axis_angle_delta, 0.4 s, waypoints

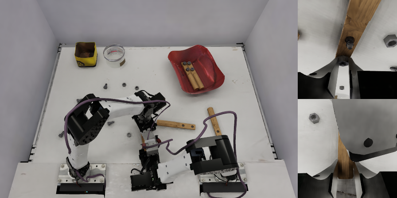R 90 21 21, 88 19 -43, 21 -98 1, 27. L 237 50 34, -1 1 -100, -44 90 1, 19. Camera -164 18 978, 49 0 -87, -1 -100 0

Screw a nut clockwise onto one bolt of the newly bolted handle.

right position: -0.1 -0.1 -0.1; rotation: -0.54 0.80 -0.28 0.8; gripper: 0.0
left position: 0.2 0.3 0.1; rotation: 0.76 -0.40 0.52 0.9; gripper: 3.9
